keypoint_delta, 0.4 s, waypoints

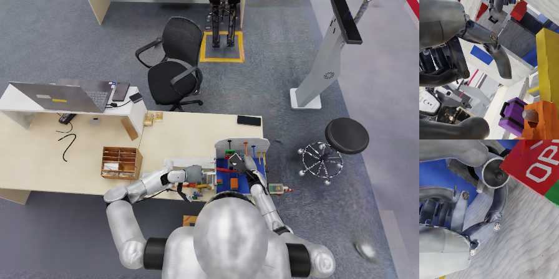R 116 1132 486, -73 63 24, 30 -2 95, 25, tips 44 126 102, 41 158 117, 15 109 55, -1 115 59, -24 114 57. L -84 1182 410, 6 83 55, -100 5 3, 46, tips 44 -115 99, 45 -159 130, 17 -105 64, 1 -110 63, -23 -110 63. Camera 1316, -1 88 47, 100 1 0

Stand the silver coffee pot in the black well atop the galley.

R499499502508500524493501476t500499501i500500500r500500500 L500499500495500501504500501t500499499i500502500
